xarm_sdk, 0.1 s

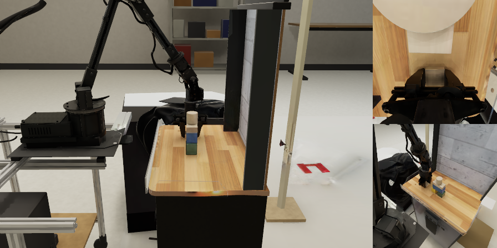R 275 79 16, 0 -1 -100, -100 6 0, 30. Camera 198 -774 359, 7 94 -35, 100 -8 0
arm.set_servo_cartesian([275.3, 78.6, 16.0, -179.9, -0.4, -93.6])
arm.set_gripper_position(491)

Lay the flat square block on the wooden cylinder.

arm.set_servo_cartesian([276.6, 76.4, 18.3, -180.0, -0.3, -94.5])
arm.set_gripper_position(294)
